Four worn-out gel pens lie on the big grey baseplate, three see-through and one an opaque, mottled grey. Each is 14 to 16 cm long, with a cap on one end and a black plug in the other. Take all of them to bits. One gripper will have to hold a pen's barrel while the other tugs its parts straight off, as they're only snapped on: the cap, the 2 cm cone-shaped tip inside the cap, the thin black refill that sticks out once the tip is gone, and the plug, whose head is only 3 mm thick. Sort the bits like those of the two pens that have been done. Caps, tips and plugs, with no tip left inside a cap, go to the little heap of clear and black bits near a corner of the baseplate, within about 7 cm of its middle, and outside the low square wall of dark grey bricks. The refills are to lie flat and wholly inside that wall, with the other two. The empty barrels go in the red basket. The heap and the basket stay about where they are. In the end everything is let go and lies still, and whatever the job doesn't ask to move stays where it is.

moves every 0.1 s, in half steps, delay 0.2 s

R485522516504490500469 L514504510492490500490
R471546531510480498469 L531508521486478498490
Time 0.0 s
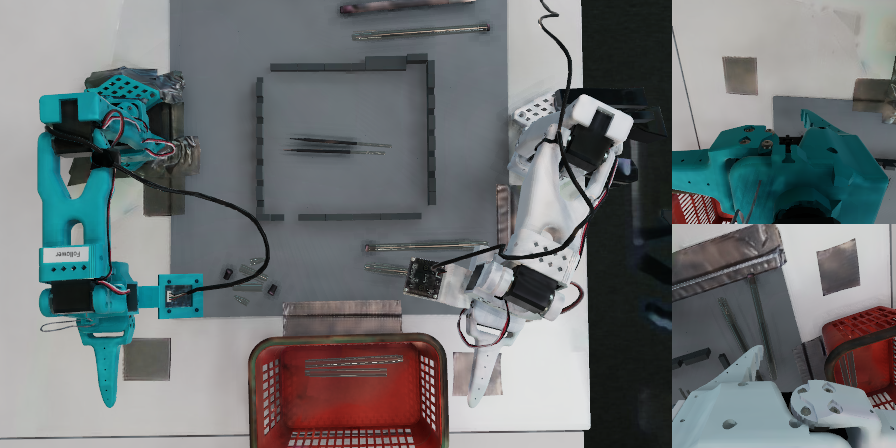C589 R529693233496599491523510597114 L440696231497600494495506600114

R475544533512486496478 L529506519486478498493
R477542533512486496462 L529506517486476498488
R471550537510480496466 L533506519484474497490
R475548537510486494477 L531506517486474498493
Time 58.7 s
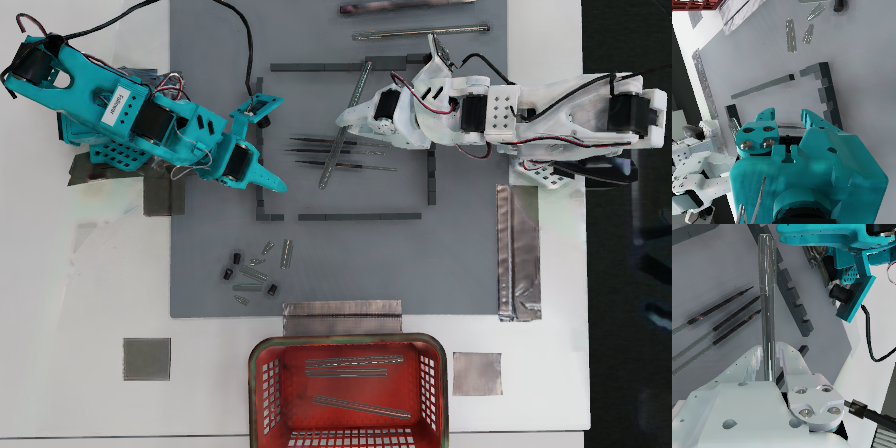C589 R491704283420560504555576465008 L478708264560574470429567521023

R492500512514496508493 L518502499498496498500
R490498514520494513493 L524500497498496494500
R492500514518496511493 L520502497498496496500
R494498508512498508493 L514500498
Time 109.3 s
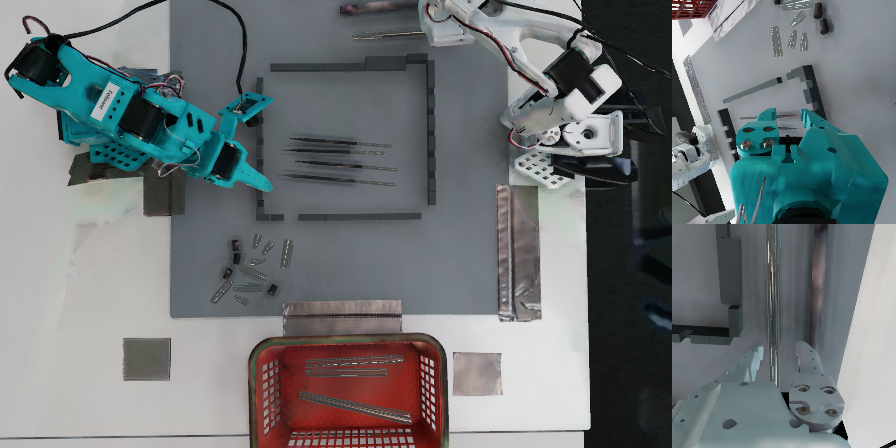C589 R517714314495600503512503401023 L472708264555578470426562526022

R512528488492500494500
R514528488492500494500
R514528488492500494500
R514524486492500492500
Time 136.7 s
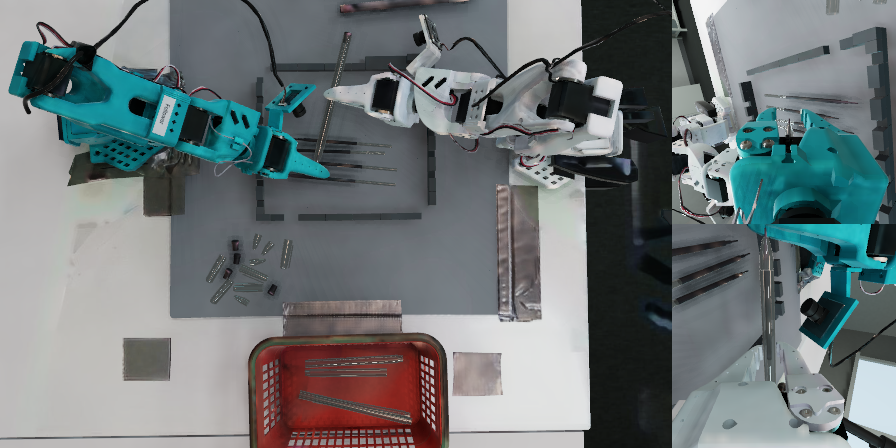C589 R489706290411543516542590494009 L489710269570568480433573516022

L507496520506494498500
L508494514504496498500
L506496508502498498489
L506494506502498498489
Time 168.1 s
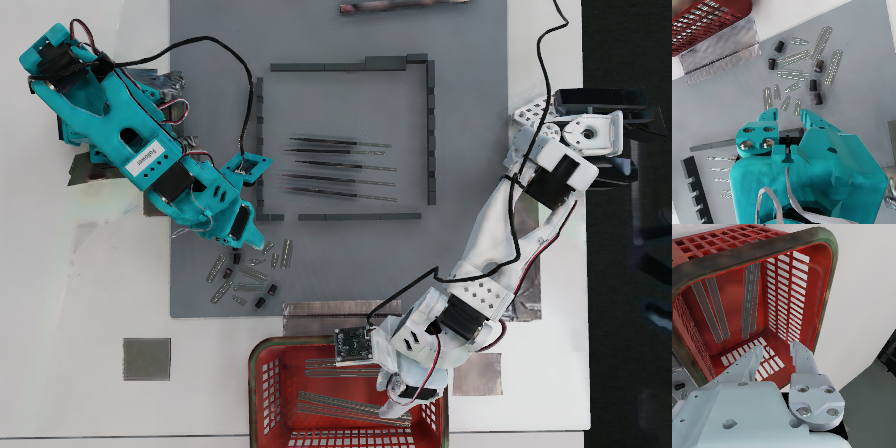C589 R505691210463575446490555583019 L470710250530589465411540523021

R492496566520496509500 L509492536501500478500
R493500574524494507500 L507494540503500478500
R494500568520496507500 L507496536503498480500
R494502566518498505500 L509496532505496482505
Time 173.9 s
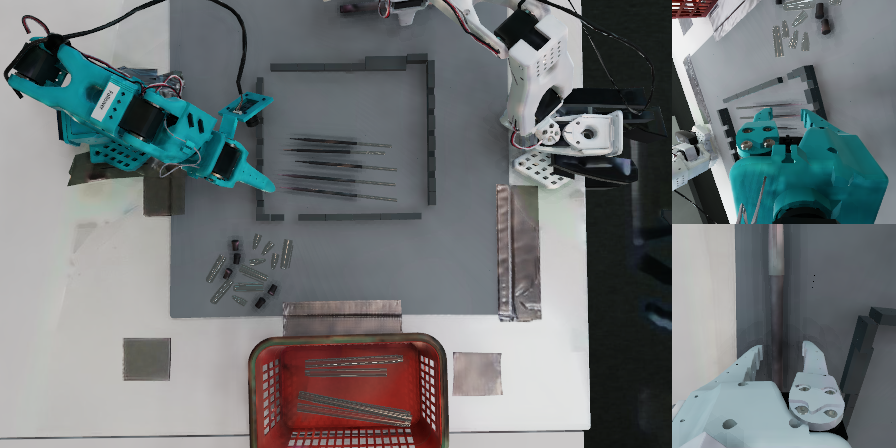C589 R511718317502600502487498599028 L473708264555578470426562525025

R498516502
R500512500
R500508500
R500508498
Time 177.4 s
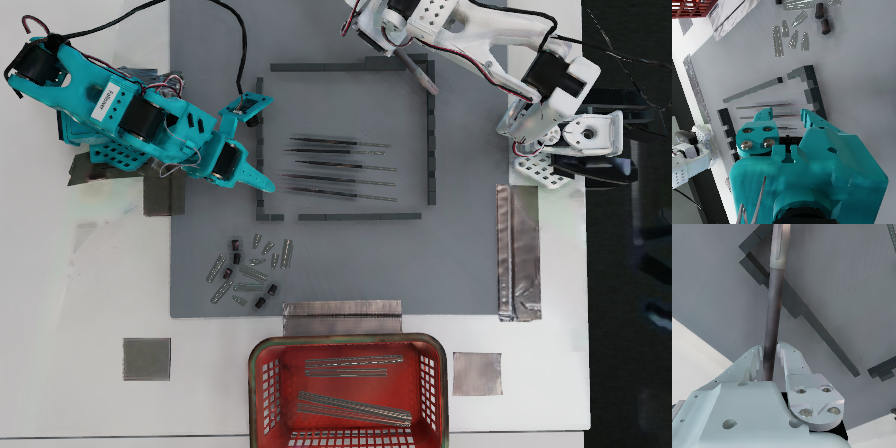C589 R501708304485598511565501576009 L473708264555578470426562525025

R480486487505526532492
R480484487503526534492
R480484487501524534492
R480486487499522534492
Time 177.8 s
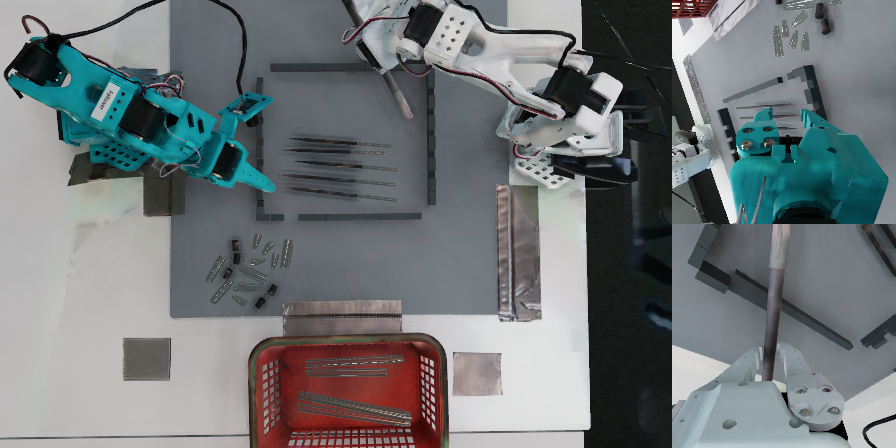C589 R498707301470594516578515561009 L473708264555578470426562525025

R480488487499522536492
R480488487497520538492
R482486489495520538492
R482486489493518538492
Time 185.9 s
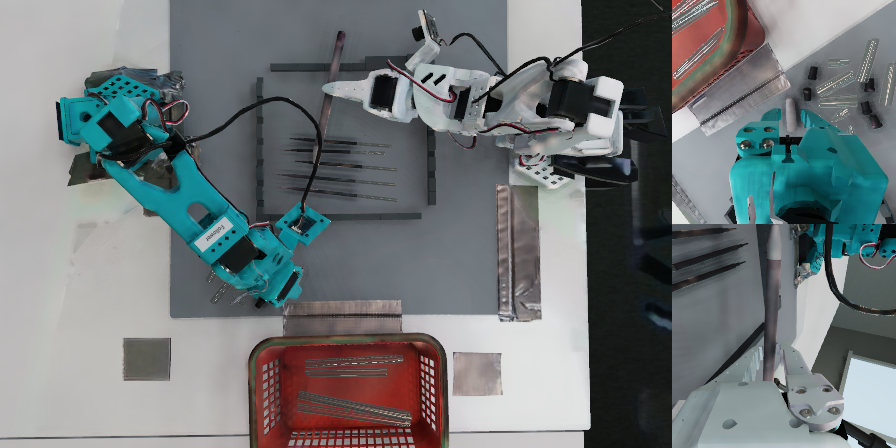C589 R488706291411542518542591499009 L480715235517595476417527548017

L496502500
hold
hold
hold
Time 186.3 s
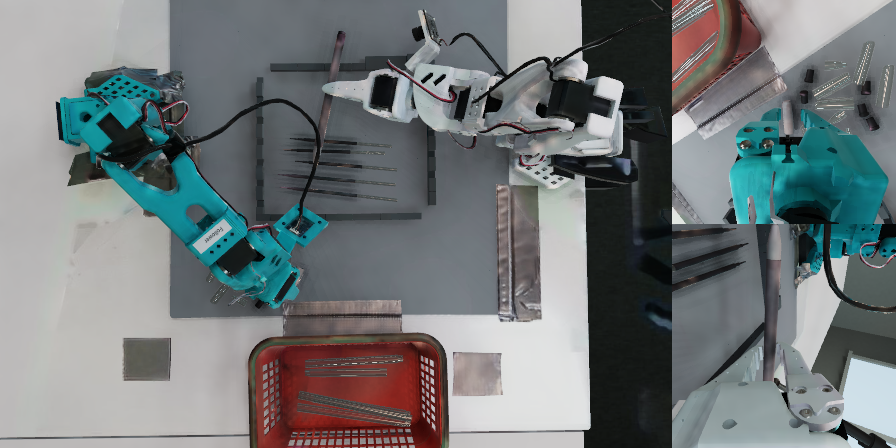C589 R488706291411542518542591499009 L479716235516596476417526549017

hold
L502480508496498496500
L505458518492496492500
L513460536485492481500
L516474557483488473500
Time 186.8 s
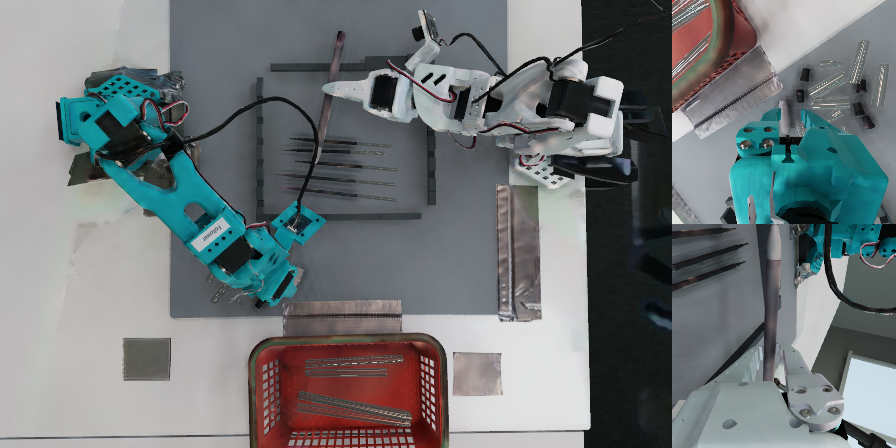C589 R488706291411542518542591499009 L478713236518595474417529548017

L520486567483484469500
L524486567483480465500
L522488567487478468500
L522488565489478466500
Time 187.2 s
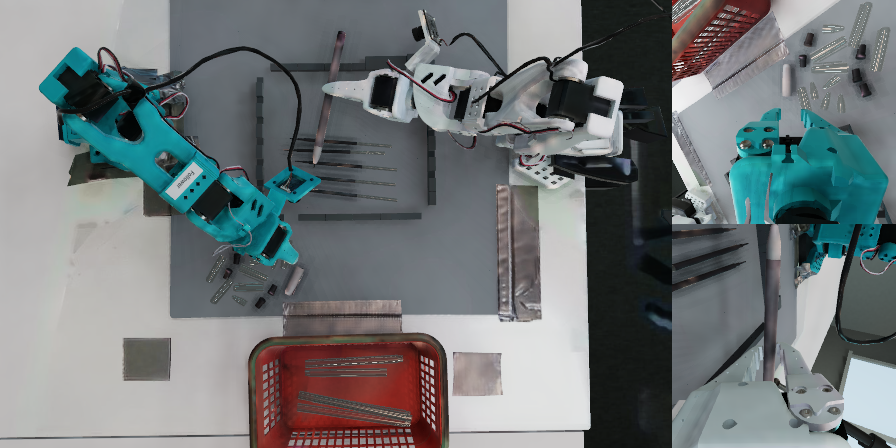C589 R488706291411542518542591499009 L481710248538586466420549535017

L522490565493478466500
L520492565497476468500
L513492540499484482500
L515496533502486490500
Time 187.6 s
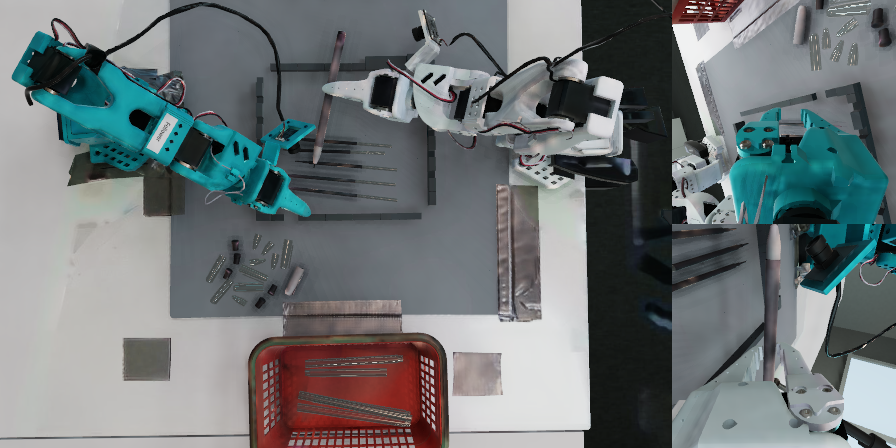C589 R488706291411542518542591499009 L485709260561573469429568520017

L519500537504484490500
L519504539504484492500
L513506532504486496500
L507504528506490498500
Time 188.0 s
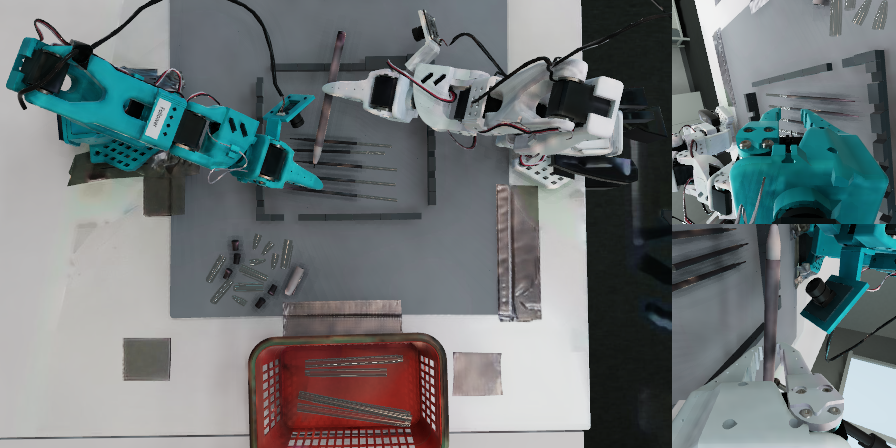C589 R488706291411542518542591499009 L488708266570567476434574513017

L505500524506494498500
L505500520506494498500
L505498520506494498500
L505498518504494498500
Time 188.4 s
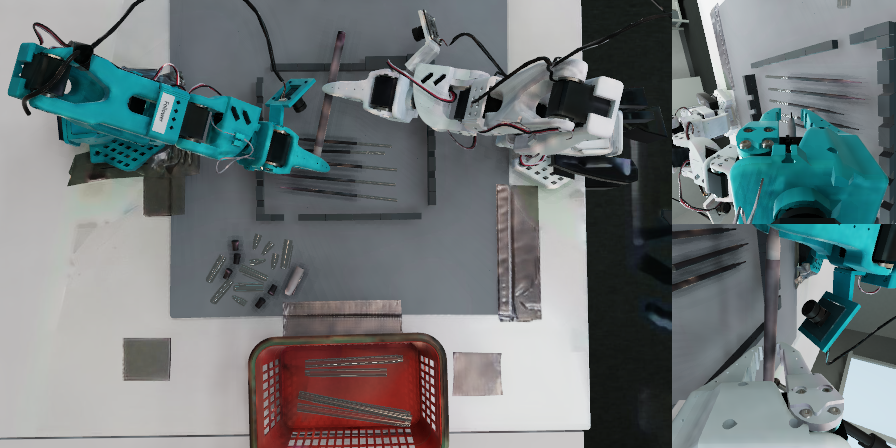C589 R488706291411542518542591499009 L489709270571568481433574512017

L506496512504496500494
L506494506502498500494
L506494504502500500485
L508494504502498500488
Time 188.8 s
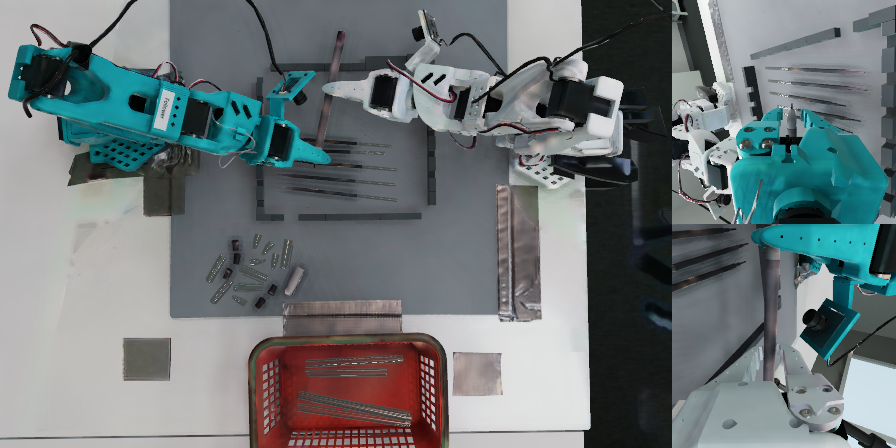C589 R488706291411542518542591499009 L490708272572567483434574512013

L504498504502498502495
L502500506
L502498506
L502498506
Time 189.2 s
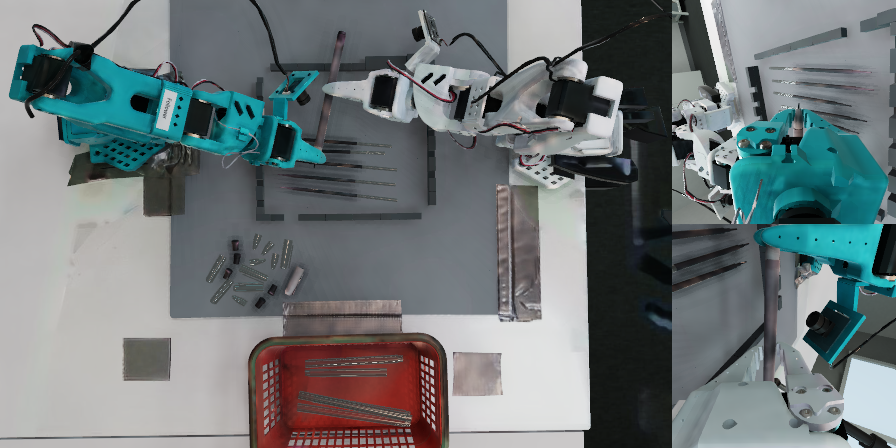C589 R488706291411542518543591499009 L491708272572567483434574512005

L500500506
L500500504
L502500504
L502498504
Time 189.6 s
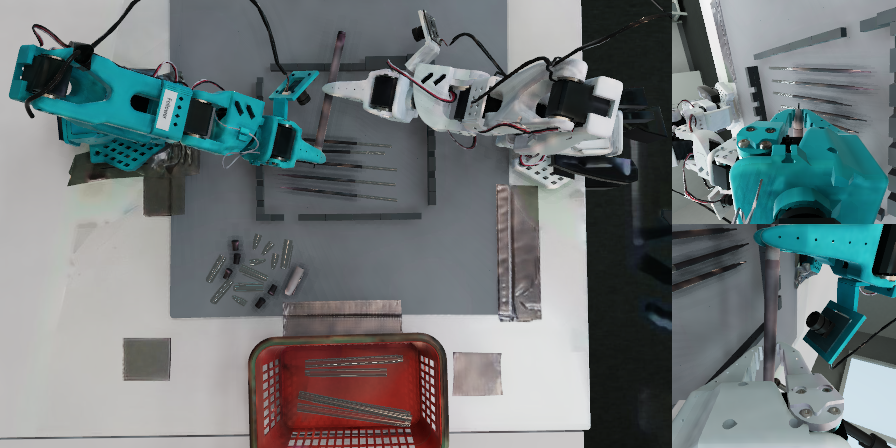C589 R488706291411542518542591499009 L491708272572568483433574512005

hold
L498500492498502500497
L497500480494506500497
L495500470490508502497
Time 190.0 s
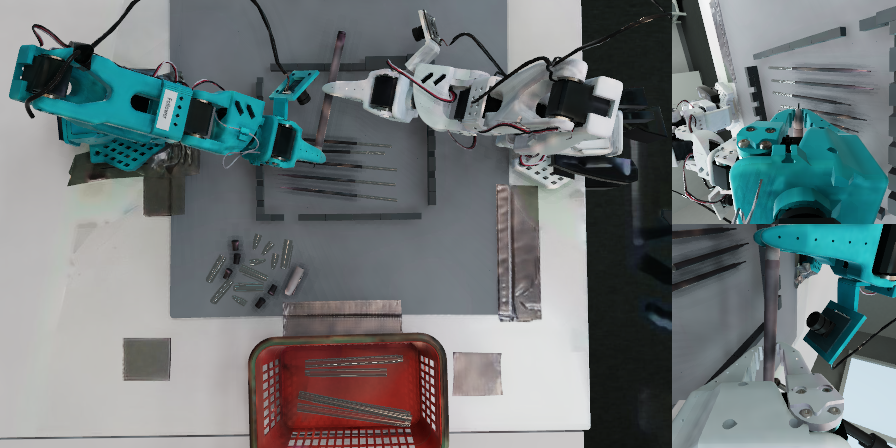C589 R488706291411542518542591499009 L491708272571568484433573512005

L493500462490510502497
L490502454490514502497
R502500504 L490502452490516504497
R504500508 L480502441490520512497
R502500510 L466506433489522520497
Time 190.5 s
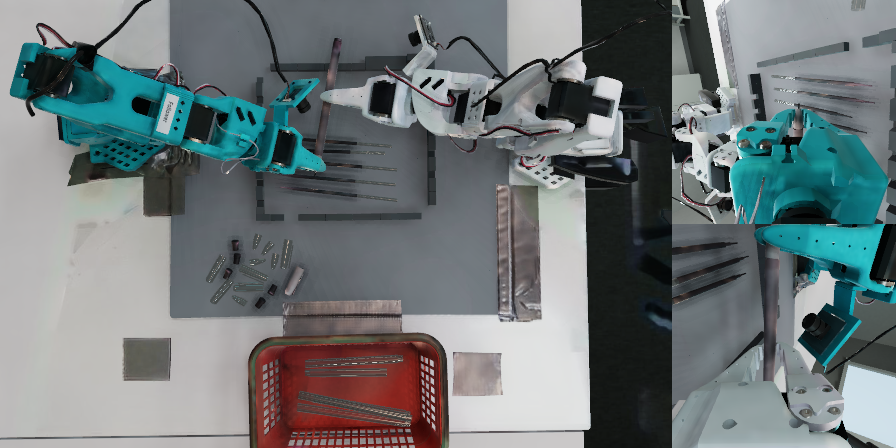C589 R488706288410541514542591501009 L491707269571567479433573507004

R502500510 L456508432489520528497
R498500492 L463504461489502532497
R498500492 L461502463489498532497
R500500496 L461502465491498532497
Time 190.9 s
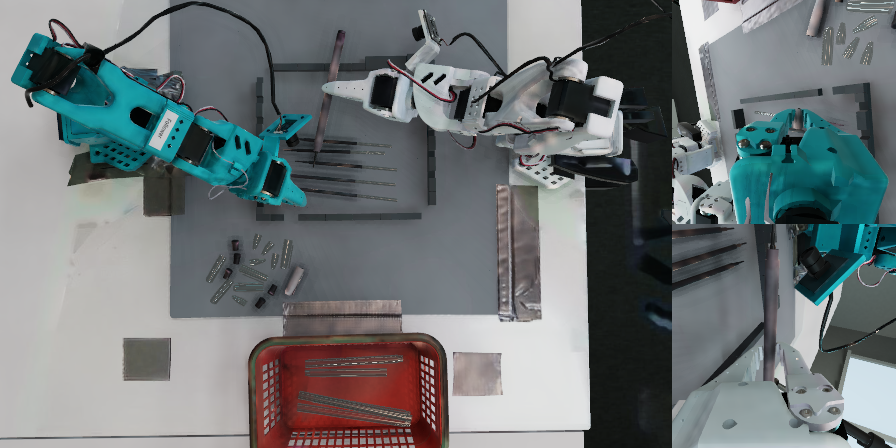C589 R488705291411541518542591499009 L483709258554578468420559508004

L461502465495498532497
L459504465499496534497
L455508466503496534497
L457508467505496530497
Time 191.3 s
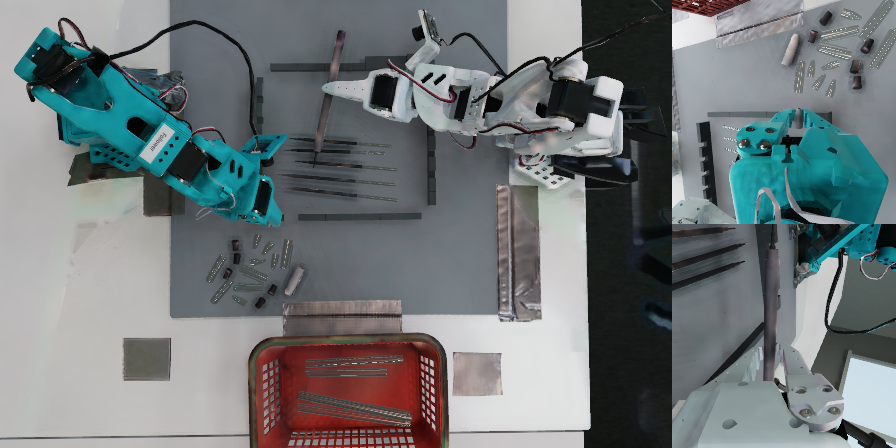C589 R488706291411541518542591499009 L476710252536587468408539501004

L473506477503500518497
L479510481504500514497
L477516483506498514497
L477516483506500512497
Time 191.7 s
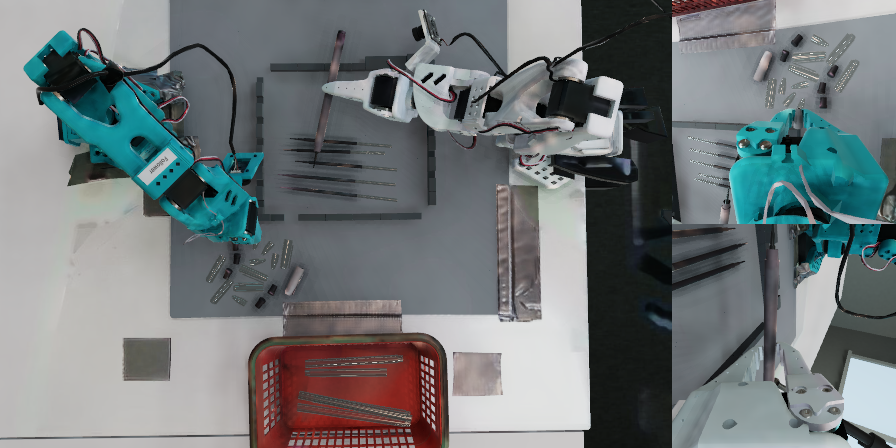C589 R488706291411541518542591499009 L470712248523593471403523497004

L480512485504500510497
L484508489502502506497
L490508492
L492512494
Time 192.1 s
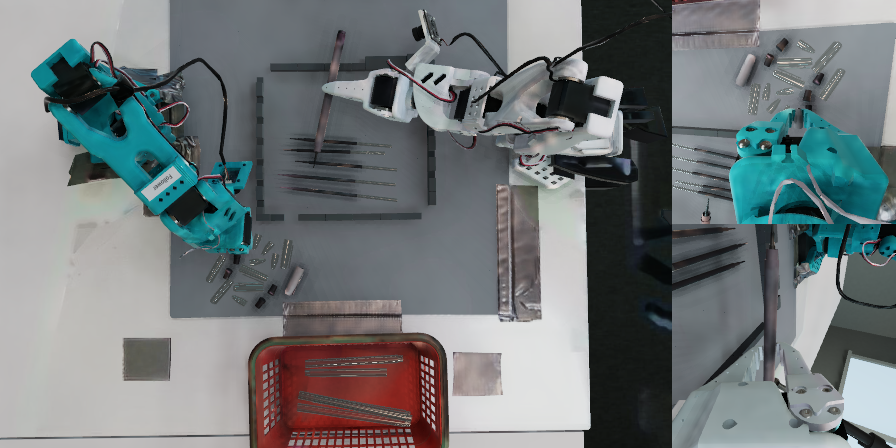C589 R488706291411541518542591499009 L468714247517595474401516496004

L492516494
L494518494
L492512494
L492504496500502502514
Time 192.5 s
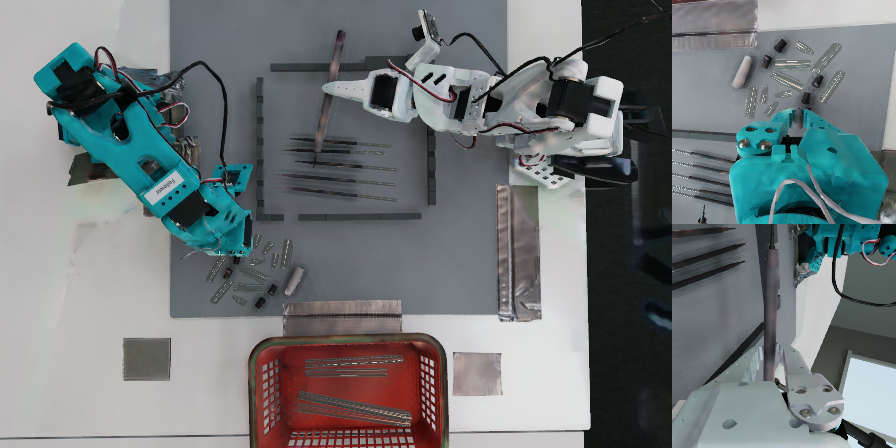C589 R488706291411541518542591499009 L468716246517595474401517496004

L492502494500502502511
L492502496500502502508
L494502496
L494502494
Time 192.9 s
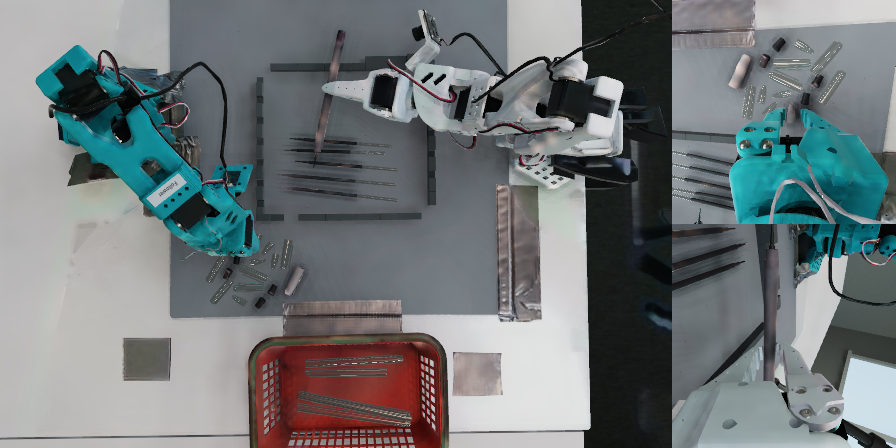C589 R488706291411541518542591499009 L468717246516595475401516496014

L494500496
L496500498
hold
hold
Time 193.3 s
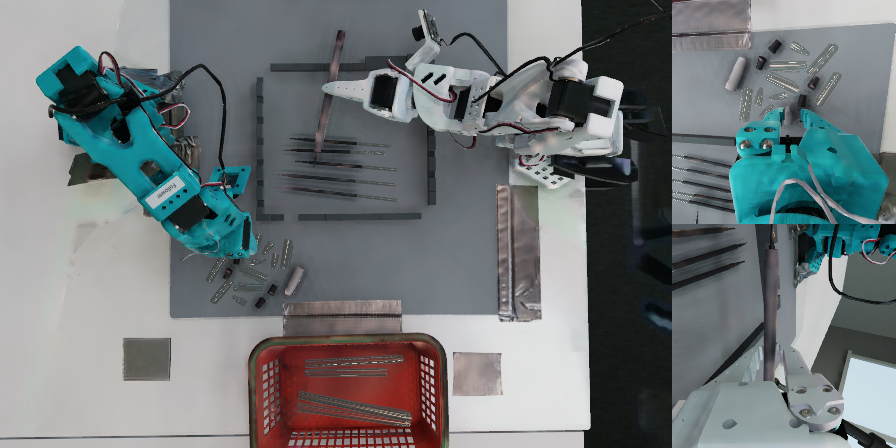C589 R488706291411541518542591499009 L467717246516595475401516497014

hold
L506478504498502496500
L512456508494504490500
L523460517491508478500
L537472525489510468500
L539484533491508466500
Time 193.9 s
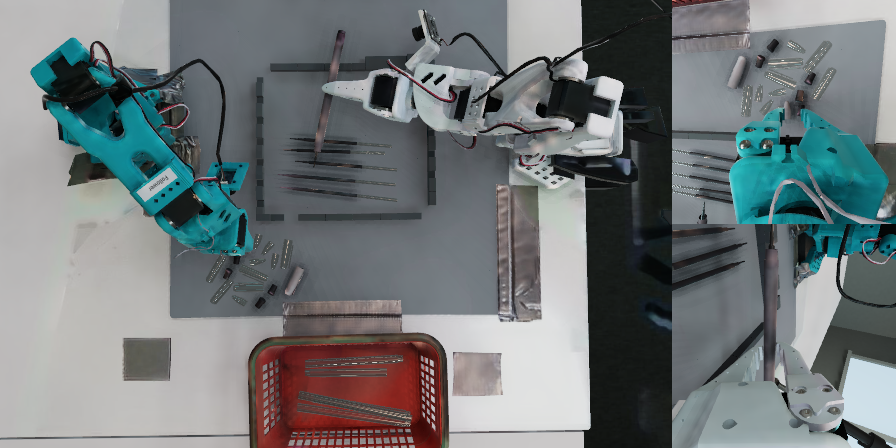C589 R488706291411541518542591499009 L468712247520594471402522502014

L539486531493506464500
L537488531497506464505
L537490531501506462505
L535490531503504464505
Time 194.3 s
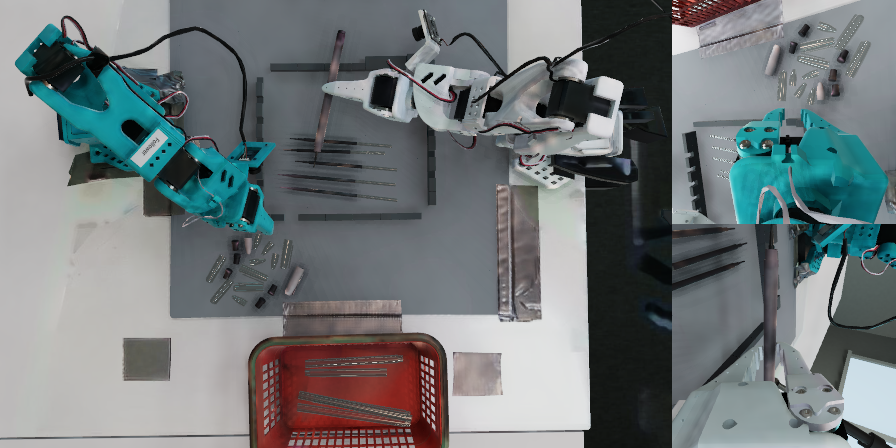C589 R488706291411541518542591499009 L475709253540585465411545507016

L535490533507502464500
L537490535509500462500
L537492537511498464500
L530500545513490478500
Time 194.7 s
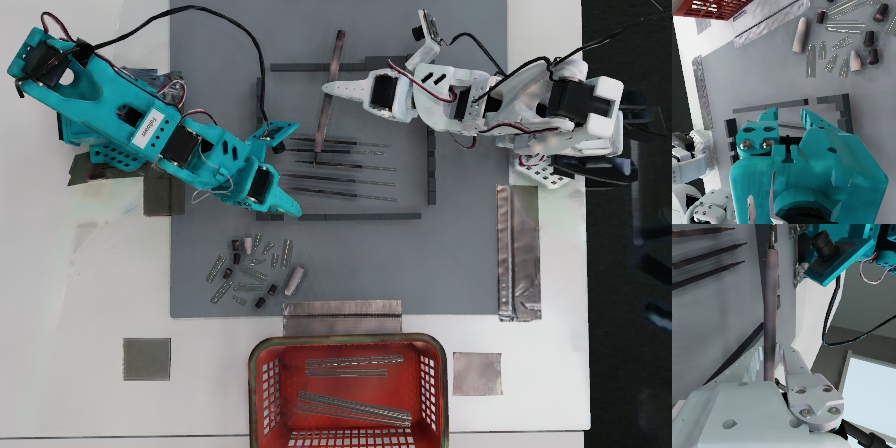C589 R488706291411541518542591499009 L483708259559573466426566513020

L524506549510482492500
L519506543510484498500
L511506530508490498500
L509500524506492498494
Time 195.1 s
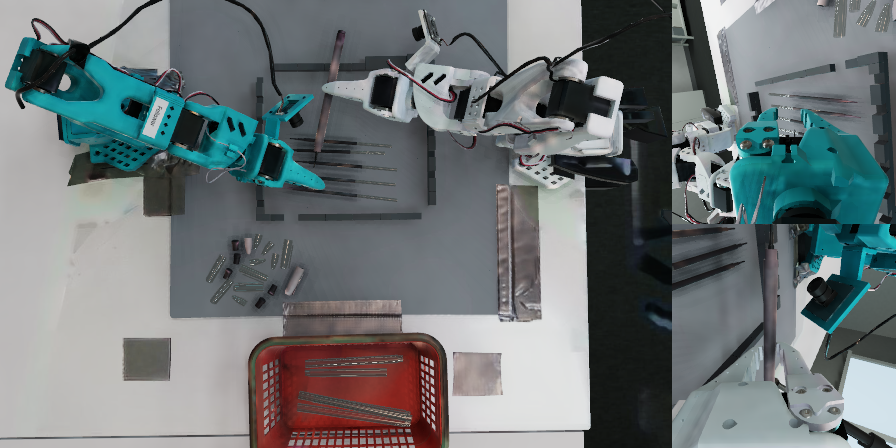C589 R488706291411541518542591499009 L488708267569568476433573512020

L509498526506492498494
L507498524506492498500
L505498518504494500500
L506496510504498500493
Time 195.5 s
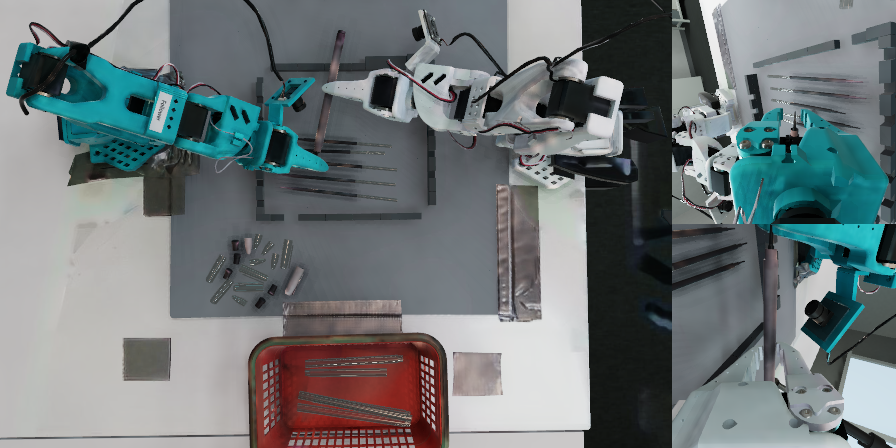C589 R488706291411541518542591499009 L489708271572567481433574511015

L508492506502498500493
L508494510502496500500
L505498518502492500500
L506498514502494500494
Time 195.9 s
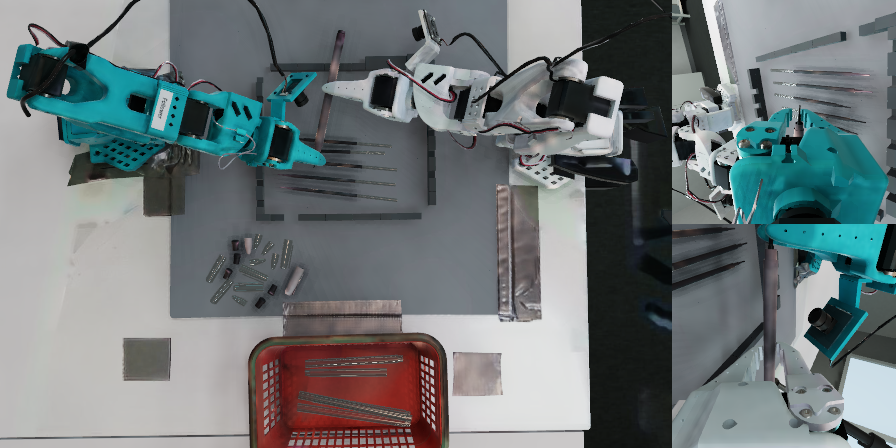C589 R488706291411541518542591499009 L490707271572567483434574511006

L504498508502498500494
L504498506
L502498506
L502498506
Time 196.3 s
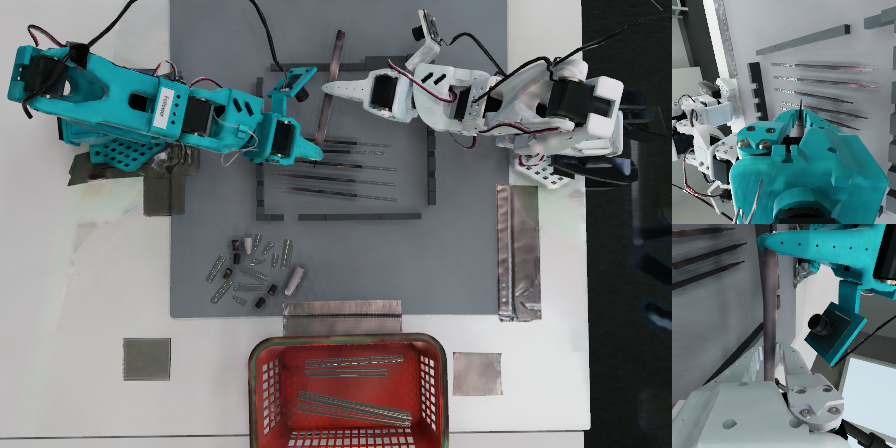C589 R488706291411541518542591499009 L491707273572567484433574510001

L502498506
L502498504
L502498504
L502498504
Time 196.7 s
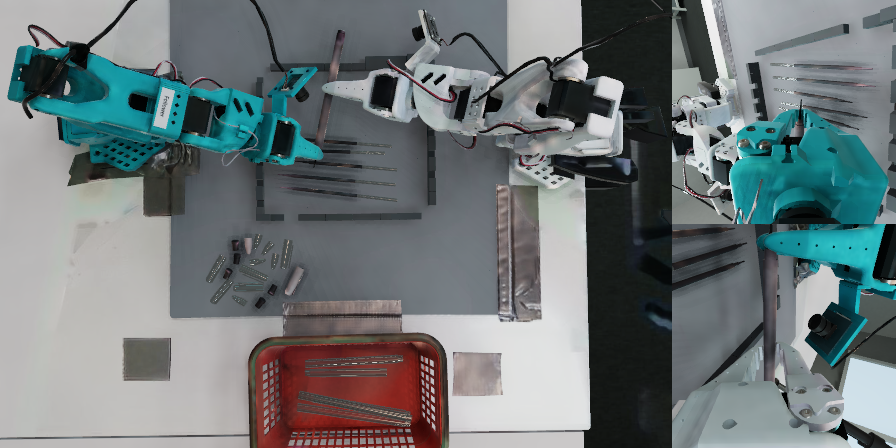C589 R488706291411541518542591499009 L491707273572568485433573511001

hold
hold
R502500504498502500492 L498498496500502500500
R504500510498506500492 L496498490502508500500
R511500524500512502492 L491498476502514500500
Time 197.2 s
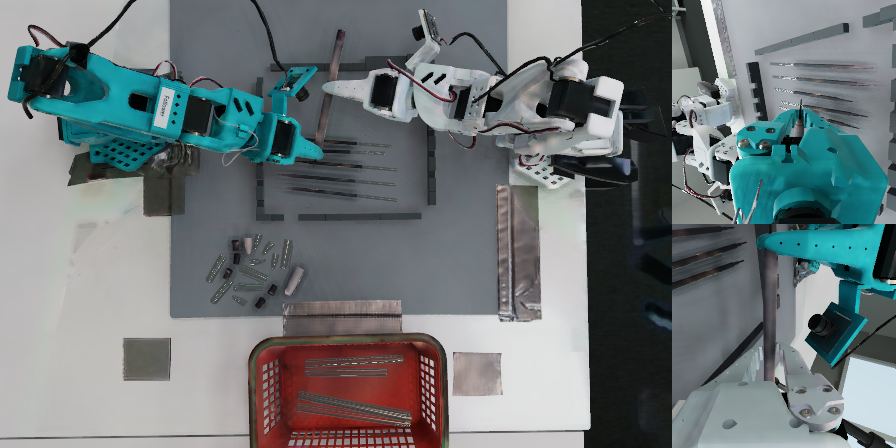C589 R488705291411541519542591499009 L491707273572568485433573511001

R519500539500520502492 L485500463500520500500
R530502549498526500492 L478500453500526500500
R536502549498528498492 L474500449500530498500
R527504533498520498492 L479500463500522498500
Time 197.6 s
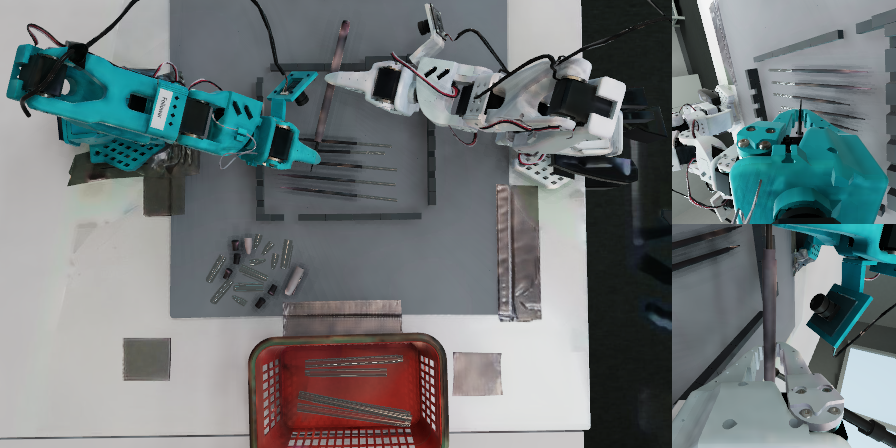C589 R490705296412540527540592496009 L489706269570568480434573517001

R525504525498516498492 L479502471500518500500
R527506525498516498492 L477502471500518500500
R527506523498516498492 L477502471500518500500
R525508519498514496492 L481504475500516502500
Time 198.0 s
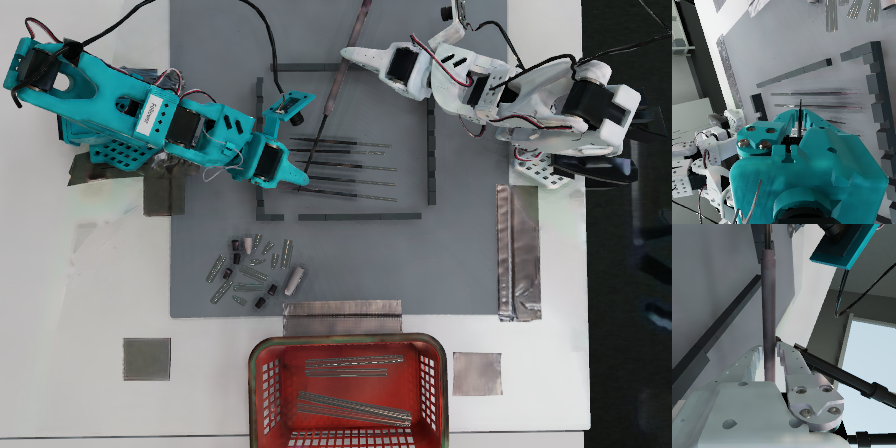C589 R494704302415538536538592492009 L486706264569567472437574524001

R520508513498510496492 L487504484500512502500
R518506511496508496492 L484504485500510502500
R520508511496510496492 L483502483500512500500
R520506513498510498492 L483504481500512500500
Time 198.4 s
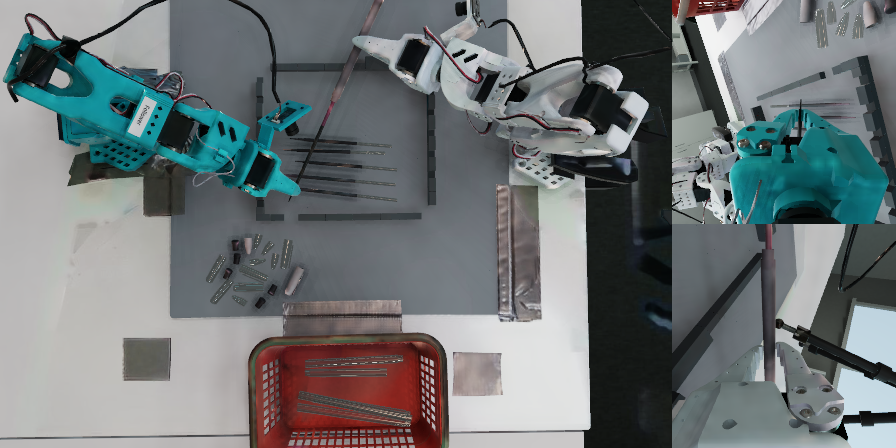C589 R497704304417539541538592490009 L484706261567567468438574527001

R522508513498510498492 L483506483500512502500
R520508511498510498492 L484504485500512502500
R514508506496506496492 L488504488500508500500
R510506504 L490504490500506500500
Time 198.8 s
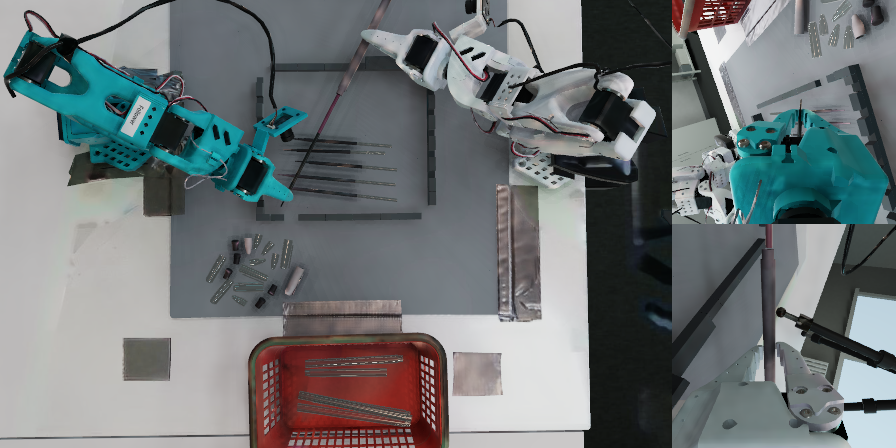C589 R499704306419539545537592488009 L482706260565567465440574530001

R508506502 L492504492500506502500
R508506502 L492502492
R508508504 L492504492
R508508504 L494502492
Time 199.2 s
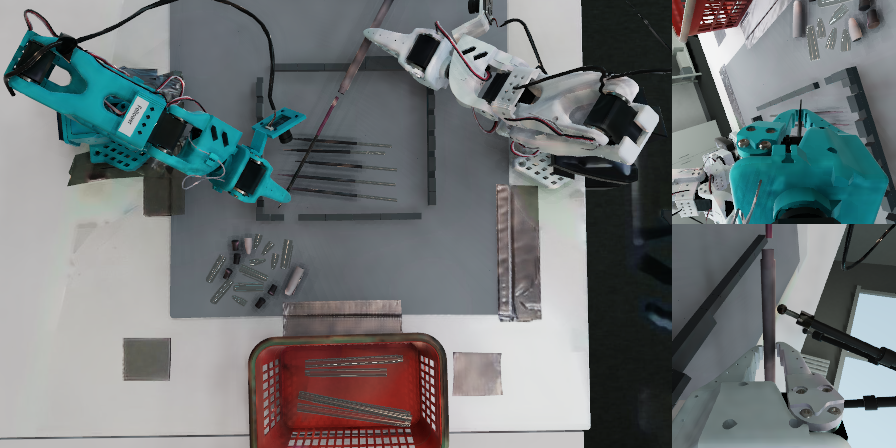C589 R499704306420539545538592488009 L482706260565568465440574531001

R506508502 L496502496
R504506500 L496502496
R502504500 L498502498
hold
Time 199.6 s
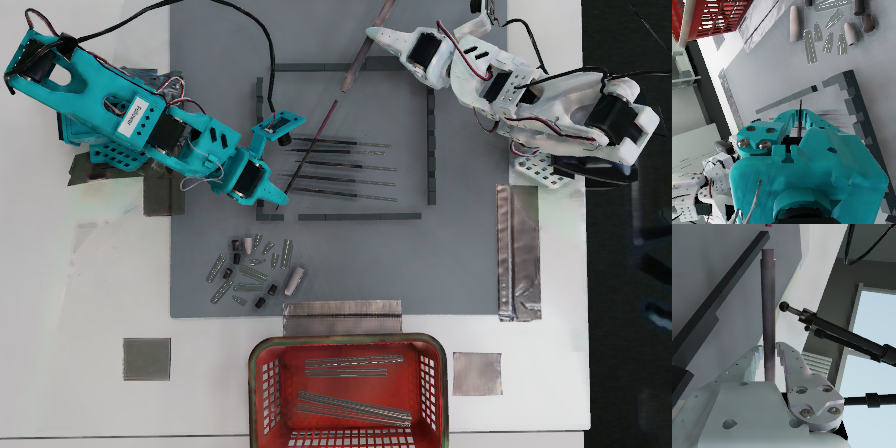C589 R500704307420540546538591487009 L481706259564568464440573532001

hold
hold
hold
hold
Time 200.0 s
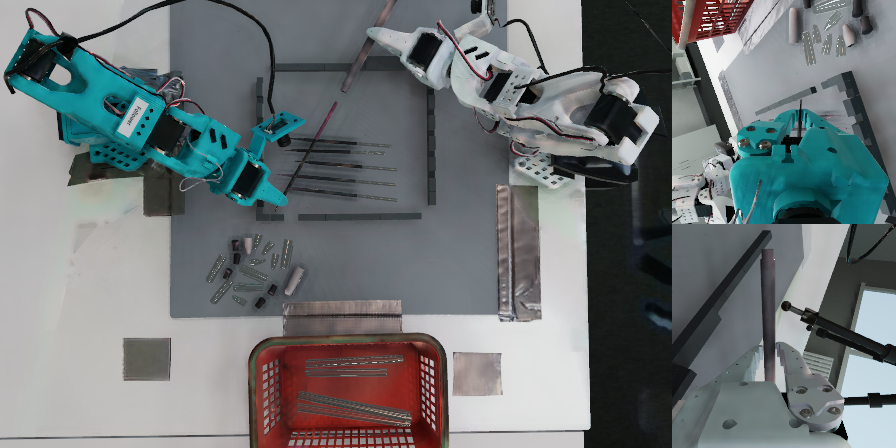C589 R500705307421541546539591486009 L481706259564568464440573532001

L498504498508502514500
L496508498515504527500
L496508496517504533500
L496510496519504535500
L496510496519504533500
L496510498519504533500
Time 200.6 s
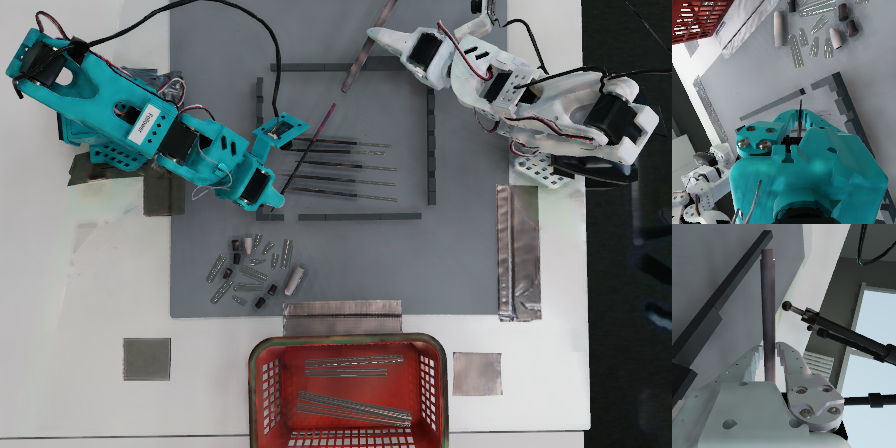C589 R500705307421541546539591486009 L480708258547583471427555541001

L496510502521508531500
L498510502521512529500
L498510508521518525500
L498510514521524521500
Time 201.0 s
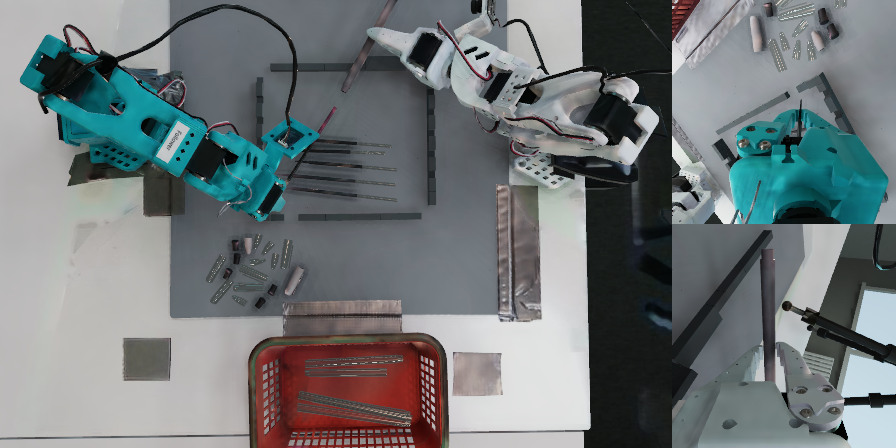C589 R500705307421541546539591486009 L479710258526595482420532551001

L499510522517526517500
L501508528516526515500
L501508530514528512500
L503506530510530508500
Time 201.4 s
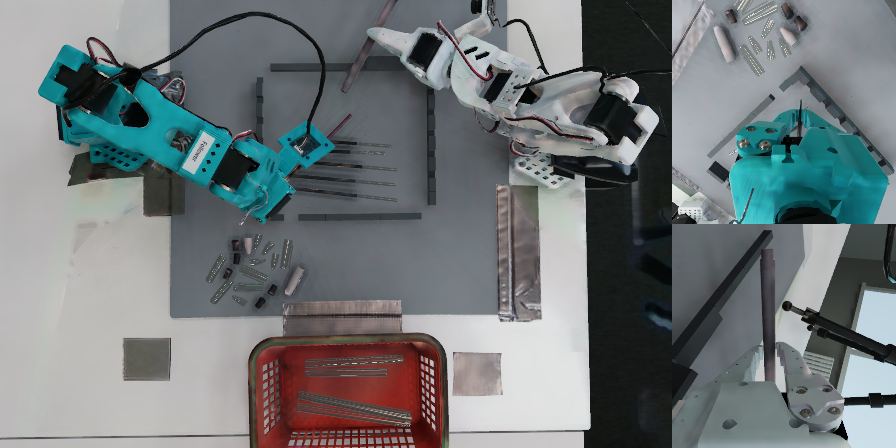C589 R500705307421541546539591486009 L477711261511599491432514572001

L503506532508530506500
L503506532508532506500
L501506534506532506500
L503504534504532504500
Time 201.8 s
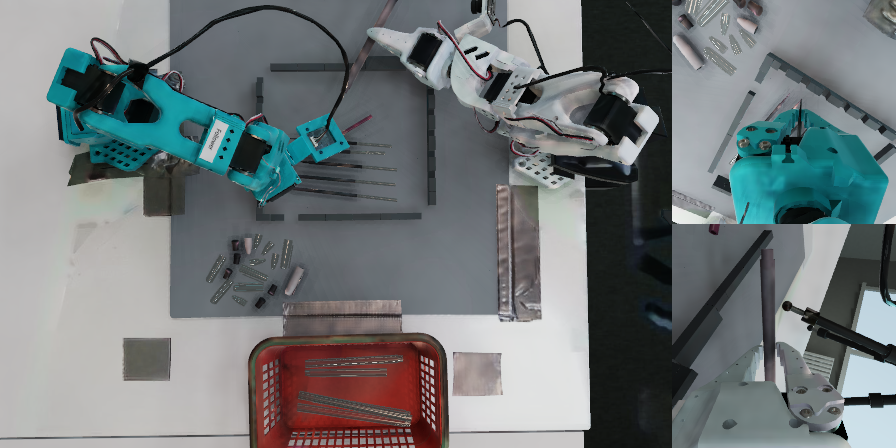C589 R500705307421541546539591486009 L478713266506600496453506588001

L501506534504532504500
L501508534504530506500
L499508536504532508500
L501508536502532508500
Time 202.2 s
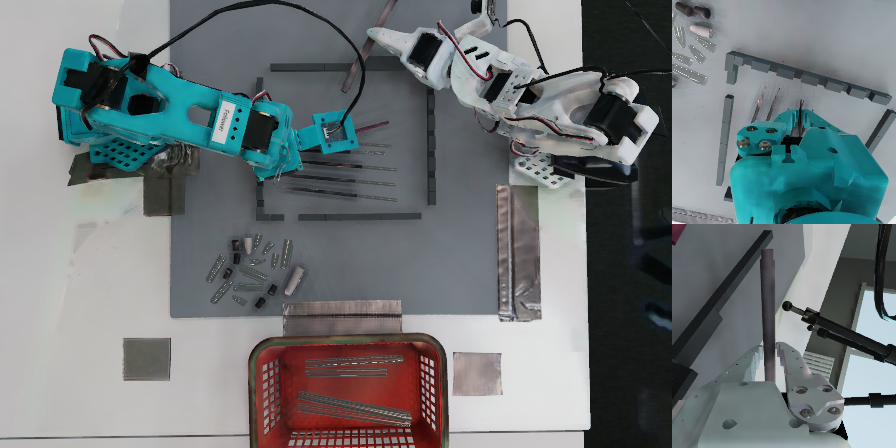C589 R500705307421541546539591486009 L478714272503600498478502598001

L501510530502528506500
L499512526500522504500
L501512522500518504500
L504508514500510502500
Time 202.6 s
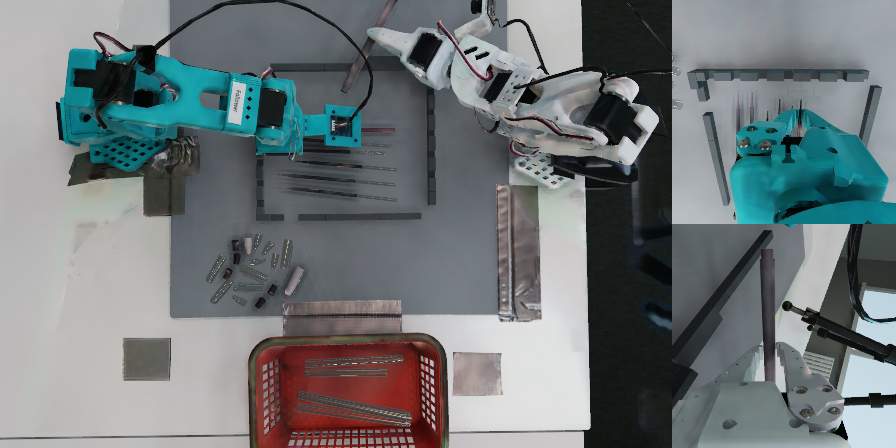C589 R500705307421541546539591486009 L478715278499600500501500600001

L502510508
L504514506
L502516506
L498518506
